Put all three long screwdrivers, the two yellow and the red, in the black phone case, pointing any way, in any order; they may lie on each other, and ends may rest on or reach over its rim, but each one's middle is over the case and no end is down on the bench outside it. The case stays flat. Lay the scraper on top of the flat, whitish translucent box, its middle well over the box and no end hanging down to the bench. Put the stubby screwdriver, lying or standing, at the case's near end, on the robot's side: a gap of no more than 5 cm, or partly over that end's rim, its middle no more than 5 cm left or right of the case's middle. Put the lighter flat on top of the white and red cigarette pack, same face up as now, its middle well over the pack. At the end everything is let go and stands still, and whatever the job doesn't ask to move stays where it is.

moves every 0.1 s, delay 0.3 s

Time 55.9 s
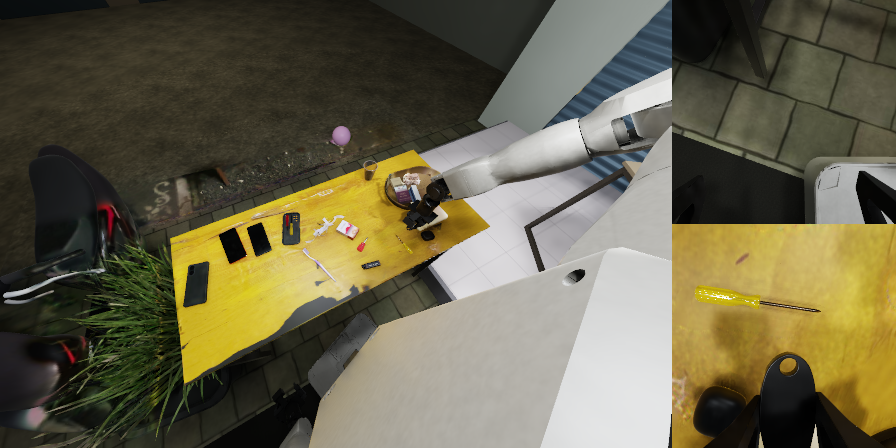C560 R584690355488599491437500578032e647550327 L444806196458582540570501571089e486654178 E455560

R531498520500510499490e499490501
R522498516500507500490e498493502
R520503511499506500490
R523507507499506498490
R517506507500505499490
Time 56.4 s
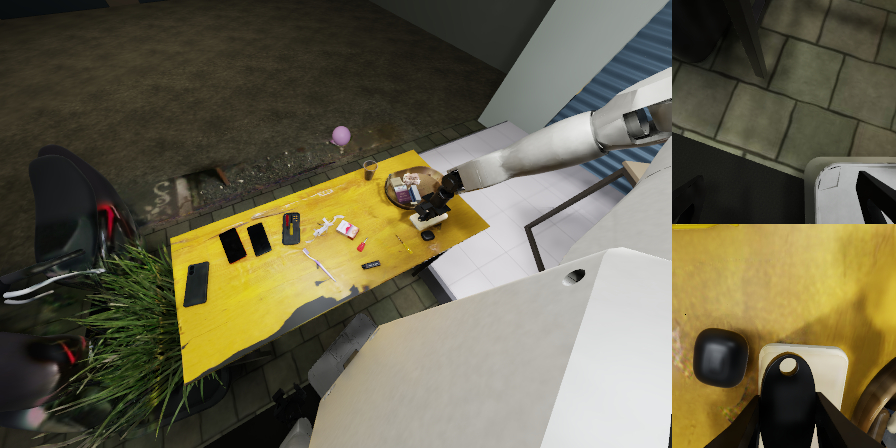C560 R597690365486599494452499588032e649546326 L444806196458582540570501571089e486654178 E455560

R509503507500504500490
R507502506500504500490
R505502503
R502505501
R500507500
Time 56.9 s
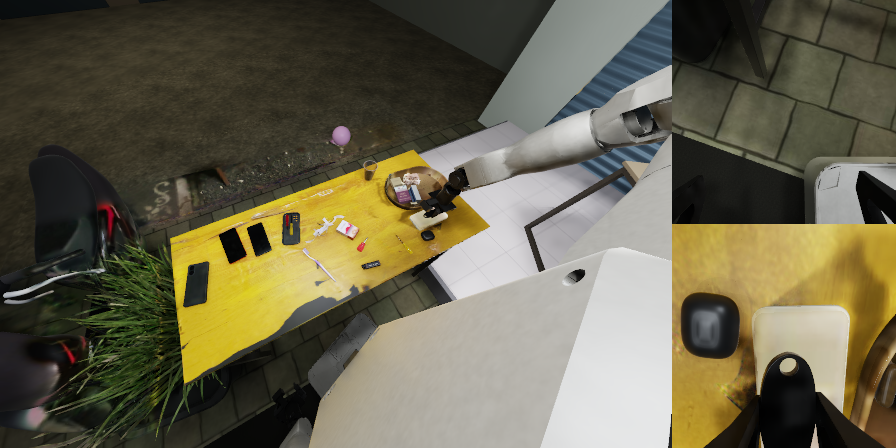C560 R605691369487599495459499591032e648545327 L444806196458582540570501571089e486654178 E455560

R499509499
R500510499
R500506500
R500503500
hold
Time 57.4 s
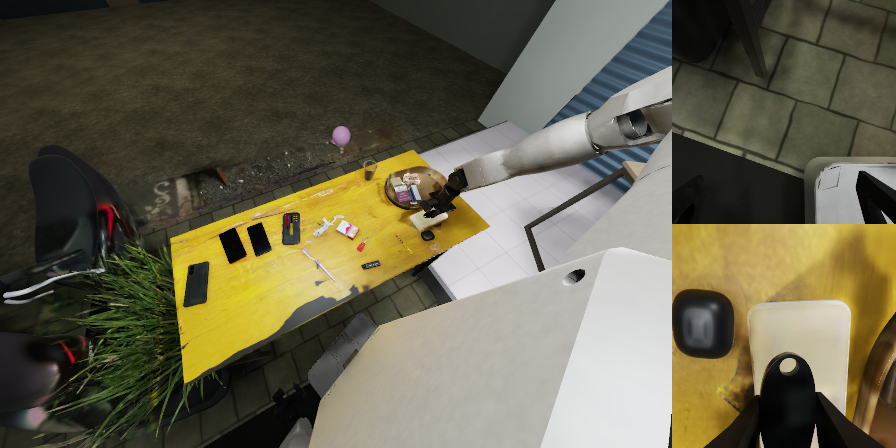C560 R606693370487599495461500592032e648547327 L444806196458582540570501571089e486654178 E455560

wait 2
R498507500500498501490
R497513500500496501490
R496517499499496500490
R496512497
R497509498
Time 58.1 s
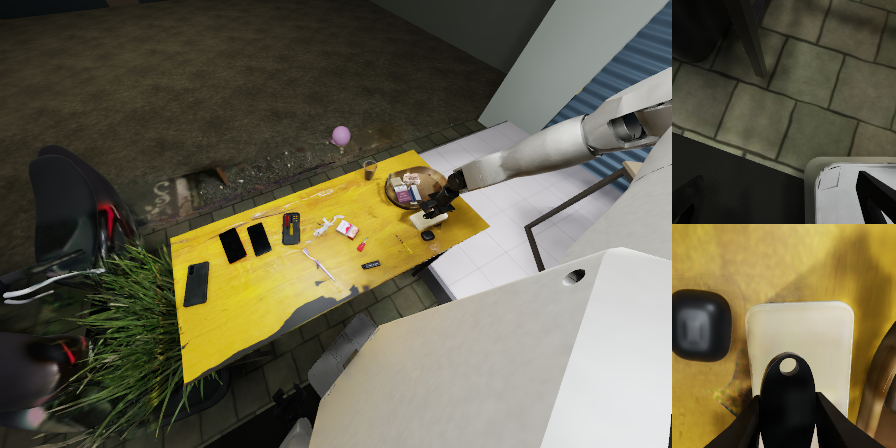C560 R606696370487599495459499591032e648549327 L444806196458582540570501571089e486654178 E455560

R499507500
R501508501
R501508501
R499510498
R499510498
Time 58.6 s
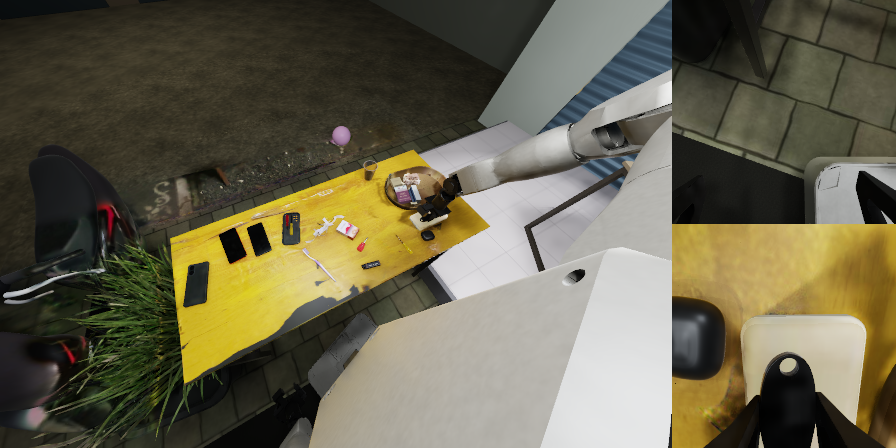C560 R605700370487599494457500590032e647554328 L444806196458582540570501571089e486654178 E455560

R500507499
R500503500
hold
hold
hold
